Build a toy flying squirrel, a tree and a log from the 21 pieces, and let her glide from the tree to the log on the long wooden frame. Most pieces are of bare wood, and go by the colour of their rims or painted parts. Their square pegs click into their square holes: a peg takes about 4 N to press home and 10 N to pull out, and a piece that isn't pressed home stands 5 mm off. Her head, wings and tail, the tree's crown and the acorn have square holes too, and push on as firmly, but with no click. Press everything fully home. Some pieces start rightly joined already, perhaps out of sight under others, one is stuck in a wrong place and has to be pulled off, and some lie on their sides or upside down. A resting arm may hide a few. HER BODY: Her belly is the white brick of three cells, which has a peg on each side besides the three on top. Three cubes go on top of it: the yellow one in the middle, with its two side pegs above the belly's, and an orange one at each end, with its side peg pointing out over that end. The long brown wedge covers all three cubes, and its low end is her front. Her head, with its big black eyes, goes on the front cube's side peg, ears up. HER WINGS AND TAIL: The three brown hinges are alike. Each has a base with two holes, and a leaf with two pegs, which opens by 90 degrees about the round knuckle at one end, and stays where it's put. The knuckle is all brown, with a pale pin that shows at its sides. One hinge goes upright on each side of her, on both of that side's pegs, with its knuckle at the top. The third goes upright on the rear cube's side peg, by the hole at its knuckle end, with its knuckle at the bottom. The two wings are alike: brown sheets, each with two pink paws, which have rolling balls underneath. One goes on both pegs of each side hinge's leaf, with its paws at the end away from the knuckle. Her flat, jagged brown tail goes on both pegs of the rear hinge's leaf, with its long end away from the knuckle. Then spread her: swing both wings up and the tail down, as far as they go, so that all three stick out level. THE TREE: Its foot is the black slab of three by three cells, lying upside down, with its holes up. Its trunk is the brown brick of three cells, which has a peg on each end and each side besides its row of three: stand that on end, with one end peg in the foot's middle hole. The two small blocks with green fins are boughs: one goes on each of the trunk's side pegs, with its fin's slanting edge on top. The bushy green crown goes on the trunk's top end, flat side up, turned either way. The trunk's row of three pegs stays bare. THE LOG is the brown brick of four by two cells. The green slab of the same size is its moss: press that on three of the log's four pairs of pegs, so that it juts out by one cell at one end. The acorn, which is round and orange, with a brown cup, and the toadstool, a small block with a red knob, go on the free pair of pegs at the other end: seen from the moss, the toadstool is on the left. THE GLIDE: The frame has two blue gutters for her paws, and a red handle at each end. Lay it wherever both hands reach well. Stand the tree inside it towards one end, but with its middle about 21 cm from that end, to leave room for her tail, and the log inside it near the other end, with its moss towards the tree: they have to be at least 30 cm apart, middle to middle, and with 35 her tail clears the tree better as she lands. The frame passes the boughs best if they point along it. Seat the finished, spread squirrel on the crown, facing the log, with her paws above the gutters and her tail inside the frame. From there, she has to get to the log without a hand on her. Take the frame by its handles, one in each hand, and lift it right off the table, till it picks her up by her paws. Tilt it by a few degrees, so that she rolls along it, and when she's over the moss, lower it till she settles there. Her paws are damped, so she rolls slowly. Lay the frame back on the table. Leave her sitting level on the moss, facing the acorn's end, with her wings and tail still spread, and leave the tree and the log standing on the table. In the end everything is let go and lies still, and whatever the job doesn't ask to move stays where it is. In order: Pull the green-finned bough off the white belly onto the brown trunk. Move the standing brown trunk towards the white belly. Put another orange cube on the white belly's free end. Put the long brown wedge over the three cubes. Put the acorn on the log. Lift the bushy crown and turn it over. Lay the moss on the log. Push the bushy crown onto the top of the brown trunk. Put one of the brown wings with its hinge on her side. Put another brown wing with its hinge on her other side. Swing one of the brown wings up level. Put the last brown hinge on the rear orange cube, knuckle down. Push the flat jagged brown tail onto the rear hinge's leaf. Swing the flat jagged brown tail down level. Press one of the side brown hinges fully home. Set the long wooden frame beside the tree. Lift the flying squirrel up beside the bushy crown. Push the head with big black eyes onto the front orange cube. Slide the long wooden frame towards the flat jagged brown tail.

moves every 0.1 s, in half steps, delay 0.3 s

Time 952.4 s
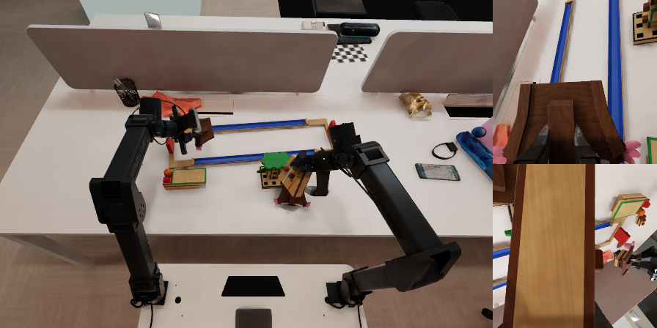C558 R539673356444576533417451472031 L463682396570557542520541411022

R503510490495498498490 L559474463517530494490
R504510492495498498490 L560472458517530494490
R504510492493498498490 L562474453519530494490
R502508493 L557474455518528492490
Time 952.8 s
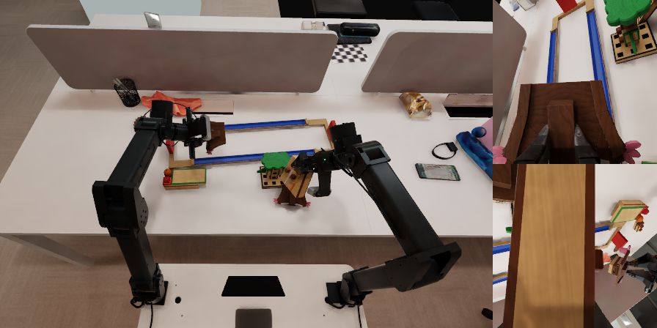C558 R539673356444576533417453468031 L473679390577553535507548412022

R501506496 L556472453518530492490
L557474449518530492490
L551476451516528492490
L550474447518528490490
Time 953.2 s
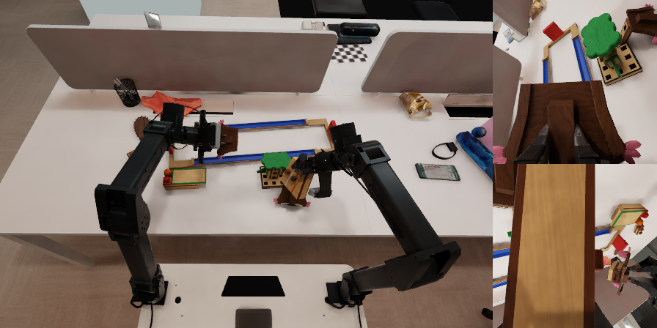C558 R540674355445577531417453469031 L485676382584548526493557418022

L551474445520530489490
L548476448518528490490
L544476445518528490490
L544476438520530489490
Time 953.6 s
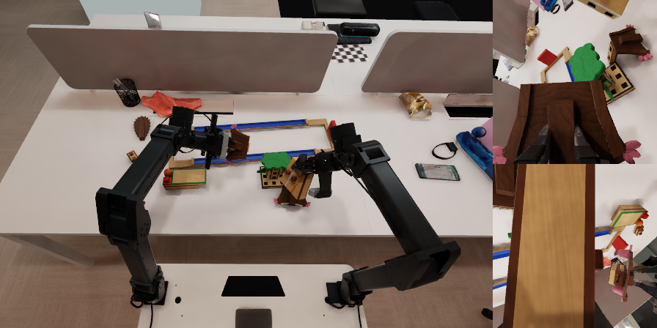C558 R540674355445577530417453469031 L495673372589543515482564426022

L540476444518528490490
L539476440517528488490
L539476434517530488490
L536476439517528488490
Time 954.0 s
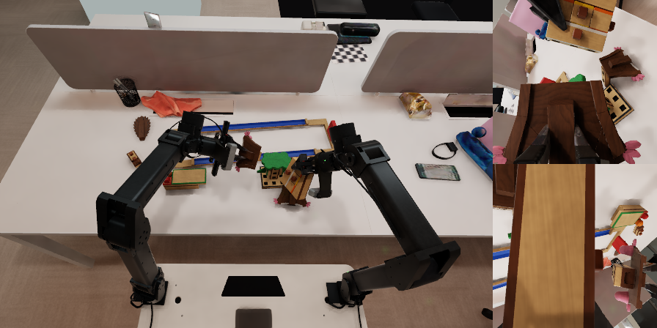C558 R540674355445577530417453469031 L502670364592539506474571435022

L533482449514524487490
L530488458511520490490
L527488461511518490490
L523488467509516490490
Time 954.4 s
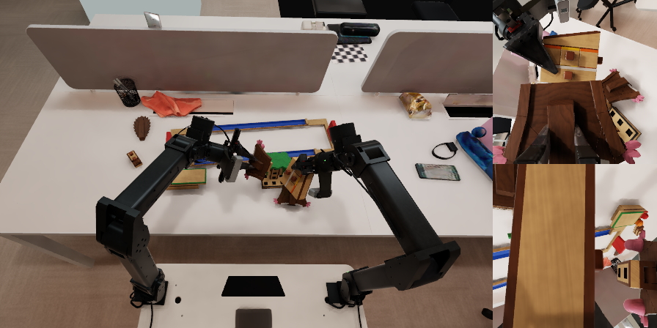C558 R540674355445577530417453469031 L510667353594534494468579448022

L518488473508514491490
L517492482504510492490
L516496490502508495490
L515498495502506495490
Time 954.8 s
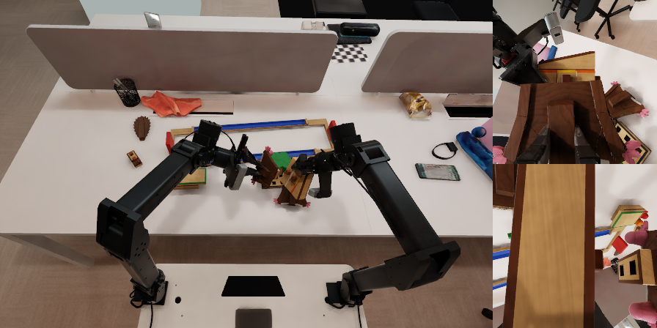C558 R540674355445577530417453469031 L514667347594531488467583455022

L516502497501504496490
L516502497501504496490
L514504497
L508502497
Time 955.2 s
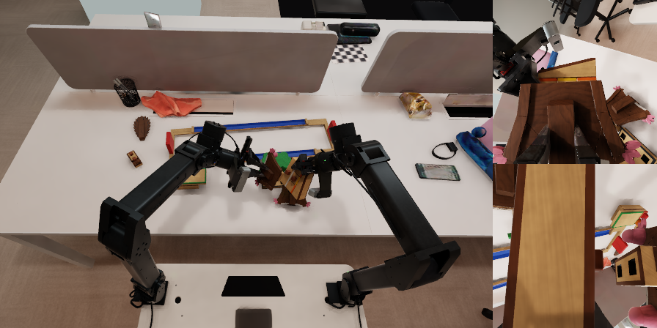C558 R540674355445577530417453469031 L517667346594530486467584458022

hold
hold
hold
L513502494
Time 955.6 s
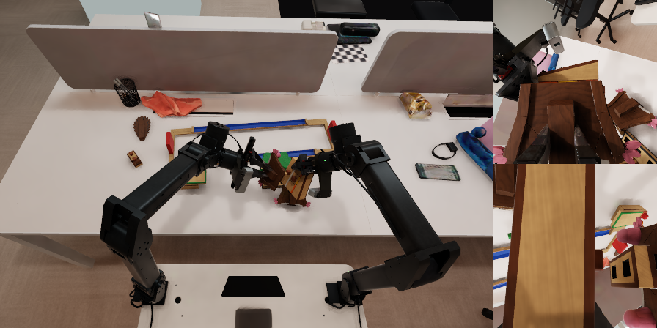C558 R540674355445577530417453469031 L519667346595529485467585458022

L520504489499502498490
L521504488499502498490
L517502494
L515502495
L515502495499502498490
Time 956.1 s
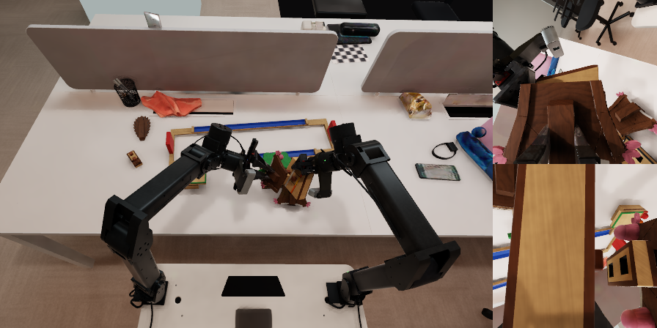C558 R540674355445577530417453469031 L521668345595528484467585458022

L513502495
L510502499
L509502501
L507502502
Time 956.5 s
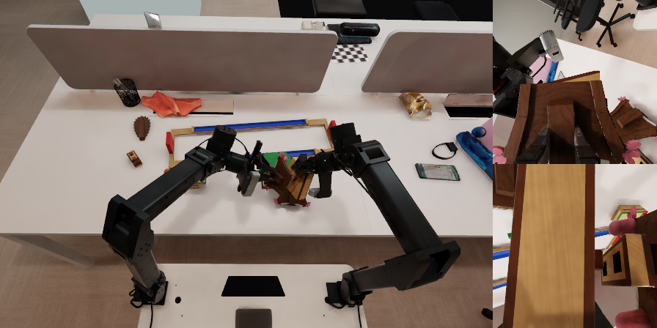C558 R540674355445577530417453469031 L524668343595528483468585458022

L503502501
hold
hold
hold
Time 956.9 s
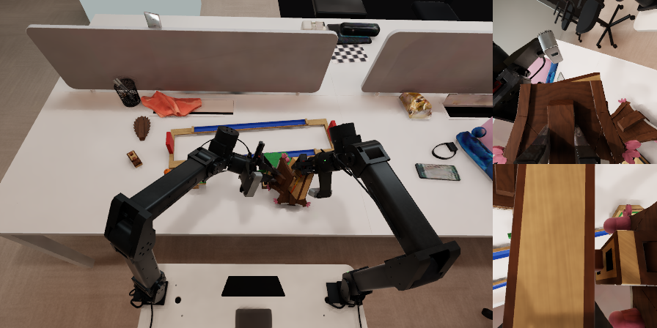C558 R540674355445577530417453469031 L525669343595527482468585458022

hold
L503500501499498503490
L503502501
L505502502
L505502502
L505500502
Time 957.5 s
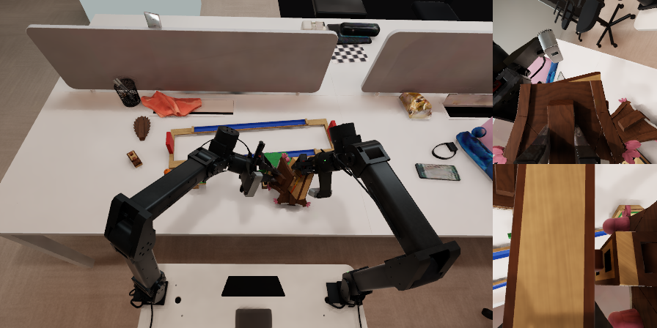C558 R540674355445577530417453469031 L525669343595528483468585458022

L505500502
L505500502
L507500502
L508500504
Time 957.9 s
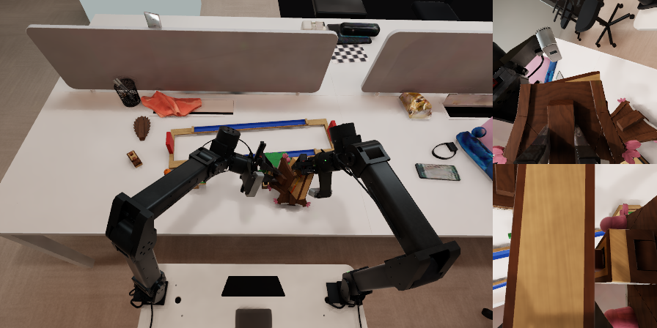C558 R540674355445577530417453469031 L526669344594528483467584457022

R490492497501498504490 L508506506
R481486494501494508490 L511512507503498501490
R471480489501492515490 L513518508501496504490
R463474483500488519490 L517524511502494506490
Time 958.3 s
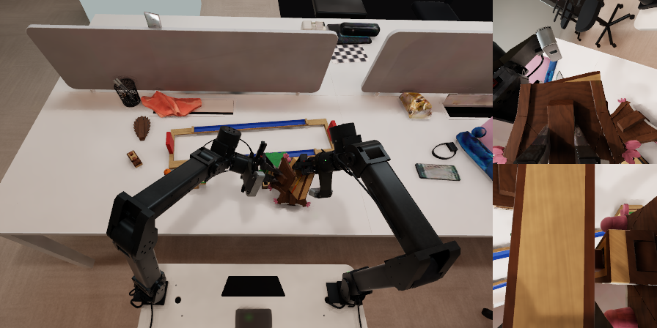C558 R540674355446578531416454470031 L527670344594528483467584457022

R452466478500484525490 L515528514501492508490
R442458473500480530490 L513532513501492510490
R445458475500482530490 L508530512499492511490
R450462477501482527490 L505526513499492509490
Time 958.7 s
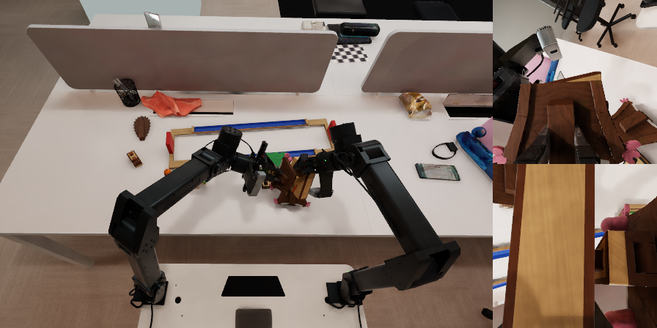C558 R541675356447579532416455470031 L528670345595527483468585458022

R450462479501484527490 L504526511499492509490
R450460479501484527490 L504526511499492509490
R461468484501486523490 L503520509501492508490
R468474486500488519490 L503514508500494506490
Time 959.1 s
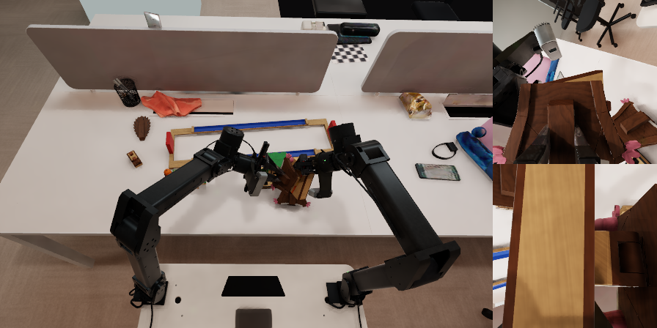C558 R540674355446579531416455470031 L529671345595528483468585458022

R475482489501490515490 L500512506499494504490
R478486493500492513490 L499510504498496505490
R484490495499494511490 L501508504499496504490
R486492496499494509490 L499506504499496504490
R490494497500496506490 L499504503
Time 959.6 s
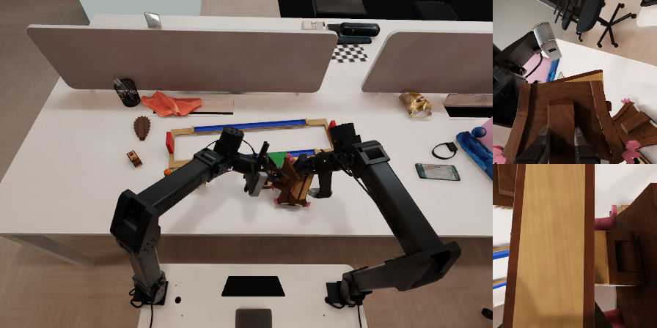C558 R540674355446578531416454470031 L529671345595527483468585458022

R496498499499498504490 L498502501499498503490
R498500501 L498500501
L500500500
hold
